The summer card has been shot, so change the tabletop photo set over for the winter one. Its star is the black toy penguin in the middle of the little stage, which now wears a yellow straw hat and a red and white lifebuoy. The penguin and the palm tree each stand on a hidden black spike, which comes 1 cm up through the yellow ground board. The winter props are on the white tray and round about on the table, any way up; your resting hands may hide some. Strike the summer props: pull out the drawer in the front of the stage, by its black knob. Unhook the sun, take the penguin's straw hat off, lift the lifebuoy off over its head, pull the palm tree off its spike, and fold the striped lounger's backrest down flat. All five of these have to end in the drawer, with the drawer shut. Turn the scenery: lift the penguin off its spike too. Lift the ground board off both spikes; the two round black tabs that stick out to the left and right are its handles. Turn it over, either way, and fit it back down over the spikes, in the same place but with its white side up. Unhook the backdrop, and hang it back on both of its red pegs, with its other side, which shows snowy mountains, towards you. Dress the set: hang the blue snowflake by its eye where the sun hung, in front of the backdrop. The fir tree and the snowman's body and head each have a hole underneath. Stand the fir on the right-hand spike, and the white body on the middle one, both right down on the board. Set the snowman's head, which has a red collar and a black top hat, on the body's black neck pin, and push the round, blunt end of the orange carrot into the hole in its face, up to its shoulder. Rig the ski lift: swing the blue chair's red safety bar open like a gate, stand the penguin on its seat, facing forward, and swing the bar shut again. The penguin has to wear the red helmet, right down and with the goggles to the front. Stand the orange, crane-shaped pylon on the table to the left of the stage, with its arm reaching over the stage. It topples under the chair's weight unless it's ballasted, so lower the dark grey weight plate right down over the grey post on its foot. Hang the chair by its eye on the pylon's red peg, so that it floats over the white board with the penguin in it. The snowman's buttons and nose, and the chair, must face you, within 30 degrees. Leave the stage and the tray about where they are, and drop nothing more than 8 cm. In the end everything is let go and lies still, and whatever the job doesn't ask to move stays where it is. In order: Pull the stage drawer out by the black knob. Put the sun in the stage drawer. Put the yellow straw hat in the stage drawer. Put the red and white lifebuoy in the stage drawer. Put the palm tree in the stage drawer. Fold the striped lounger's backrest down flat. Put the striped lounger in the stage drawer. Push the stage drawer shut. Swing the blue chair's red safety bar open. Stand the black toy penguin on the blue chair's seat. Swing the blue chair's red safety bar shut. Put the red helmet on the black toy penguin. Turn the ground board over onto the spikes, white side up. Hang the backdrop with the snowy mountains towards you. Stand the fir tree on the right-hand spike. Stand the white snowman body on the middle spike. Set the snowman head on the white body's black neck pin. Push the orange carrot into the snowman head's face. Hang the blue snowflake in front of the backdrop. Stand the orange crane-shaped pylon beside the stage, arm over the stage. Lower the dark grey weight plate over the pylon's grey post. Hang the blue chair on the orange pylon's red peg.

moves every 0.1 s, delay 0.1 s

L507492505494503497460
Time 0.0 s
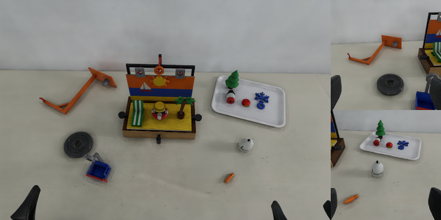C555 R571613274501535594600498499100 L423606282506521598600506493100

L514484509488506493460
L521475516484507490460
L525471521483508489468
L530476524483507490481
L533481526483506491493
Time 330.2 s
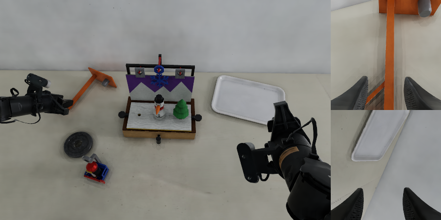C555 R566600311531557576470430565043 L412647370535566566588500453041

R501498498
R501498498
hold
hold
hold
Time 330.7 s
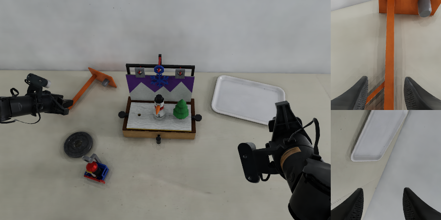C555 R566599311530557576471429564043 L412647370535566566588500453041

hold
hold
hold
L505503504
L509506509501502499500
L510510512
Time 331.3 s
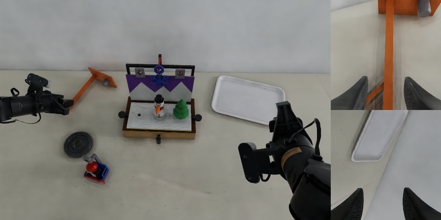C555 R566599311530557576472429564043 L413647370536566566588500453041

L507511514
L505508512
L503506511
L502505510
L501505509
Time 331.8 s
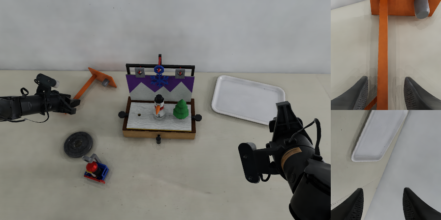C555 R566599311530557576472429564043 L416651373538566565587499450041

L500505508
L499505508
L498505508
L497504507
L497504506
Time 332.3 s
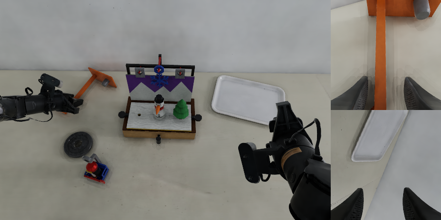C555 R566599311530557576472429564043 L418653375539565565586499449041

L497502505
L496501505
L496501505
L496501504
L496501504500498501460
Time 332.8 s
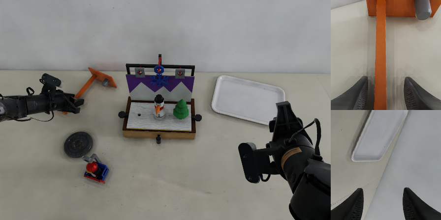C555 R566599311530557576472429564043 L418653376539565565586499450041

L496501503500498500460
L497501502500499500474
L499501500500500500488
L499500500500500500488
L499500500500500500488
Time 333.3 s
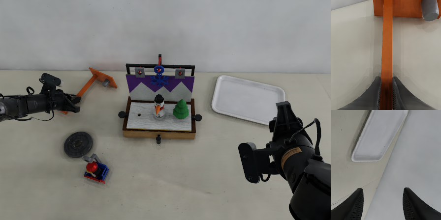C555 R566599311530557576472429564043 L418654377537565566587500451012

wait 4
L500491499
L500481499
L502471495501502503490
L503462492502505506490
L507457483504509511490
L510458476504513515490
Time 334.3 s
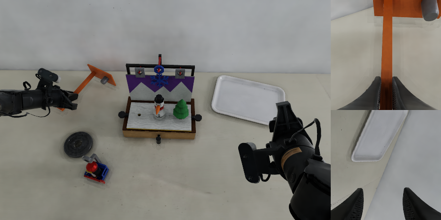C555 R566599311530557576472429564043 L417646375536567565586503449012

L513460471504516518490
L514461470504517520490
L513461470505517520490
L513462471505517520490
L512464472505517520490
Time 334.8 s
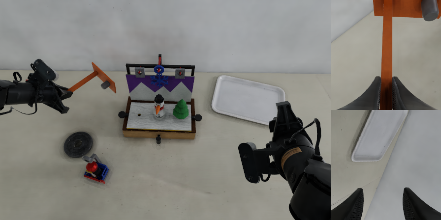C555 R566599311530557576472429564043 L421632366534571562572523435012

L512465472504516521490
L512467472504516521490
L513469472504516520490
L513472474504516519490
L513474475503516519490
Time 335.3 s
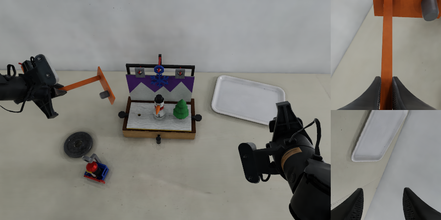C555 R566599311530557576472429564043 L425616355527575561543547423012

L513476476503516519490
L512477477503516519490
L511479479504516519490
L511481481504516519490
L511484483504516520490
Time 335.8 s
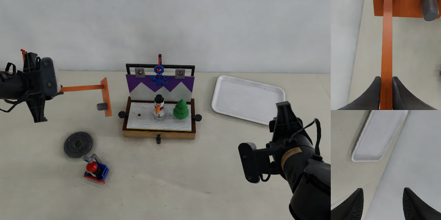C555 R566599311530557576472429564043 L429608347521578560514558420012

L512486484504516520490
L511489486504516520490
L511490488504516520490
L510492491504516520490
L510494492504516520490
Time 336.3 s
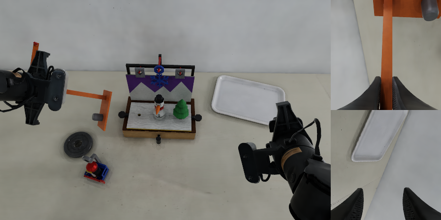C555 R566599311530557576472429564043 L433603342514578561480562424012

L510497494505517520490
L510498496505517521490
L511499499506517521490
L511499502507517520490
L511501505507517520490
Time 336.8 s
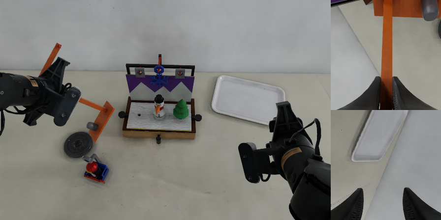C555 R566599311530557576472429564043 L438603340505579562445554436012

L511503506507517520490
L512507508507518521490
L512511509506518520490
L513513510506517520490
L513514511506517519490
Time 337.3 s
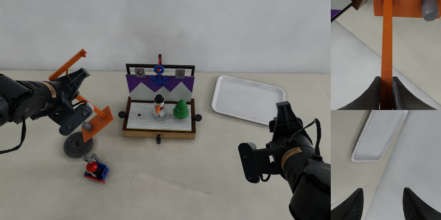C555 R566599311530557576472429564043 L442606342500575567422541453012

L514515512506517519490
L514516512505518519490
L514515512505517518490
L513514510504515516490
L512512508504513514490
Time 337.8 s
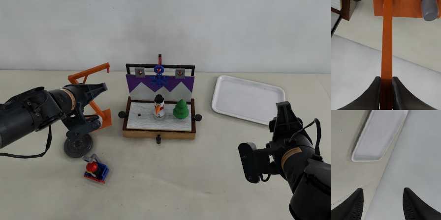C555 R566599311530557576472429564043 L446613347496569572405519476012

L509508504502509509490
L508506503502508507490
L507506502501508506490
L508507502502508507490
L508508502501508507490
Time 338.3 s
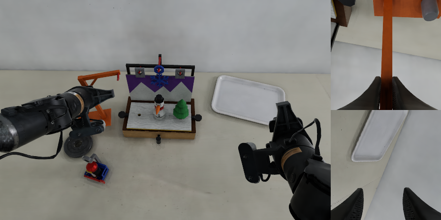C555 R566599311530557576472429564043 L448616350495566575401508487012

L508508502501508507490
L507508502501507507490
L506505501501505505490
L505503499501504503490
L503501498500503502490
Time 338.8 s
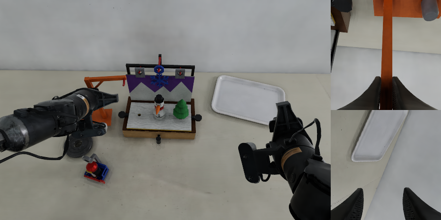C555 R566599311530557576472429564043 L450619351495564577400501493012

L503501497500503501490
L503501497500503502490
L503501497
L502500498
L502499499
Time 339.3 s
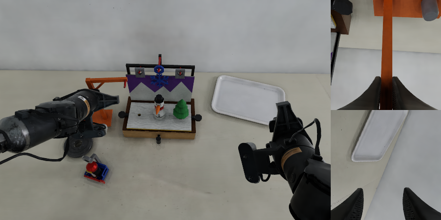C555 R566599311530557576472429564043 L450619351496564577400500495012

hold
hold
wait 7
L504503503499499499490
L508506506
L511508509
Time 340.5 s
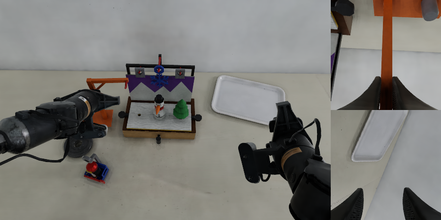C555 R566599311530557576472429564043 L451619351497564577400500496012

L511510510498499499490
L507507509
L504507507
L502508506
L500506505
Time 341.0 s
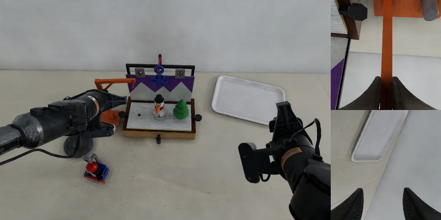C555 R566599311530557576472429564043 L455623353498566575400501497012

L499506505
L498506504
L498506504
L498508503
L498510502
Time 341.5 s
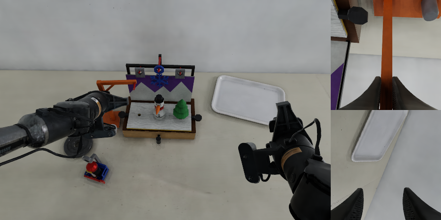C555 R566599311530557576472429564043 L456625353498565576400501497012

L498510501
L498508500
L498507500
L498506500
L498506500
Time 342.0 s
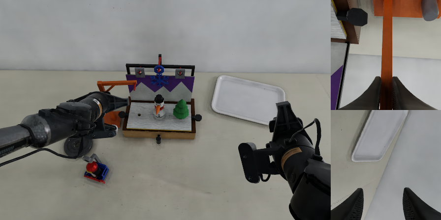C555 R566599311530557576472429564043 L456626354498565576400501496012

L498506500
L498505500
L498504500
L498504500
L498503500
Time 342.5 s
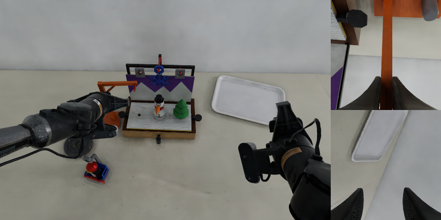C555 R566599311530557576472429564043 L456626354498565576400501497012

L498503500
L498503500
L498503500
L498502500
L498502500
L499502500
L499502500
L499502499
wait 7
L500501499499499499516
L500501499499499499516
L500500500500500500512
L501493502
L501490503503501501500
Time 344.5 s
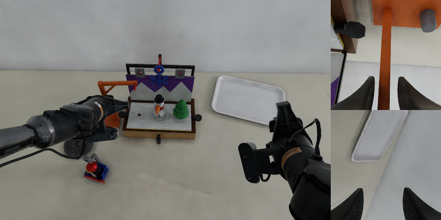C555 R566600311530557576472429564043 L455630353496567574400501494026

L501490503
L501484494
L501478486
L501476476501499499500
L501479471499497497500
